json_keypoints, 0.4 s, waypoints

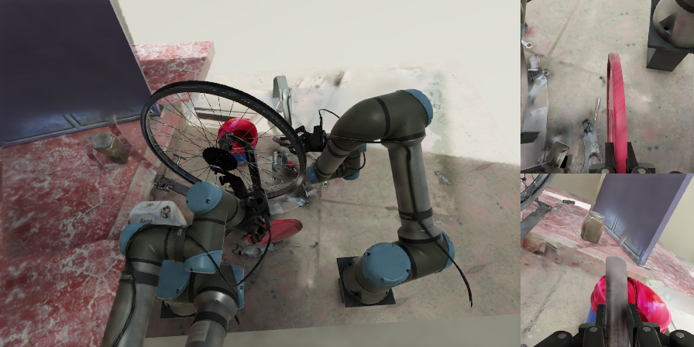R 545 -72 264, 26 94 -21, 91 -16 39, 21. L 133 30 385, 8 -47 -88, -99 -17 0, 10. Camera -198 44 1245, 52 -1 -85, -6 -100 -2
{"right": {"points": [514.2, -184.8, 288.5, 526.7, -68.3, 255.7, 563.9, -75.0, 271.6]}, "left": {"points": [123.7, 85.7, 491.1, 118.2, 27.3, 385.3, 147.4, 32.3, 385.2]}}

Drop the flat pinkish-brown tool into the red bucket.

{"right": {"points": [598.7, -62.2, 255.3, 628.6, 53.5, 269.8, 646.6, 46.5, 275.0]}, "left": {"points": [123.7, 85.6, 491.0, 122.7, 28.1, 385.2, 142.7, 31.5, 385.1]}}
